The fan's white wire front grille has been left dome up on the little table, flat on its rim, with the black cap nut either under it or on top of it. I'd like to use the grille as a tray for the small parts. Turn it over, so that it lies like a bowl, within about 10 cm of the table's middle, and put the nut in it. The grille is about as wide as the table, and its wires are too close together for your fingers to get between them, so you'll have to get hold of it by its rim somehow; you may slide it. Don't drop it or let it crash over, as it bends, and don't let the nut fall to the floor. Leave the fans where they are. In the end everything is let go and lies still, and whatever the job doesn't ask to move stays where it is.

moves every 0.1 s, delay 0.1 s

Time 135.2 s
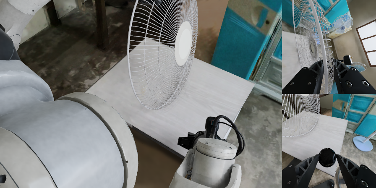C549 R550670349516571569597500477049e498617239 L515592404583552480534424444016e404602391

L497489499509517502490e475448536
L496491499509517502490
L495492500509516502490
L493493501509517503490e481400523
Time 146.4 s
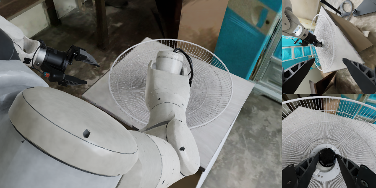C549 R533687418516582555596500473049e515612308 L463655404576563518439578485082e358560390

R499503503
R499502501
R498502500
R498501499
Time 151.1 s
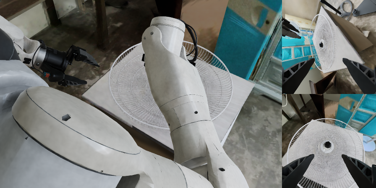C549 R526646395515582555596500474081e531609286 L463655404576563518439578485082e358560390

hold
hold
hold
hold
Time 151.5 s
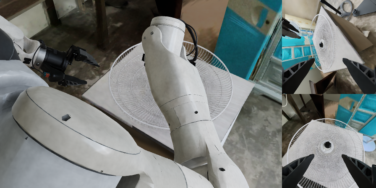C549 R526645395515582555596500474081e531609286 L463655404576563518439578485082e358560390

hold
hold
hold
hold
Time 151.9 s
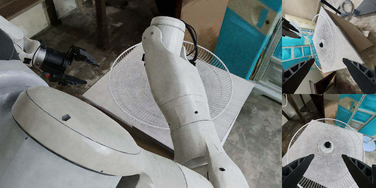C549 R526645395515582555596500474081e531609286 L463655404576563518439578485082e358560390

done
